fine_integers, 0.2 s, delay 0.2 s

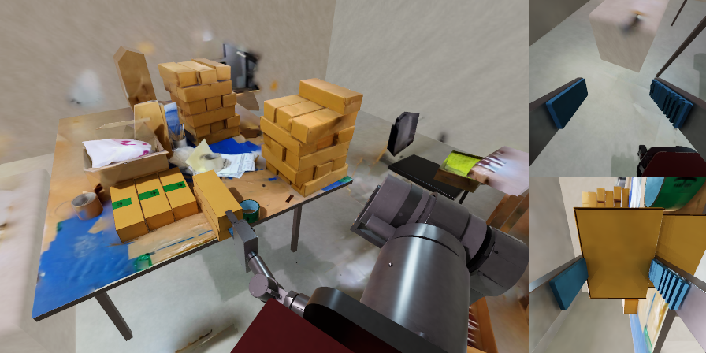R 477 -502 104, 90 -43 -1, -1 0 -100, 64. L 465 379 2, 74 2 -67, 2 -100 -1, 74. Base. Head -55 35. Camera 22 -62 735, 47 -67 -58, -82 -58 0
47715,-50161,10374,-9699,15382,-15277,6366,46499,37905,188,-28605,-217,-12620,7400,0,0,0,-9566,6187

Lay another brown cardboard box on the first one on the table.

47708,-50157,9851,-9698,15380,-15278,2276,46498,37906,186,-28607,-206,-12619,7400,-1,-2,2,-9543,6189
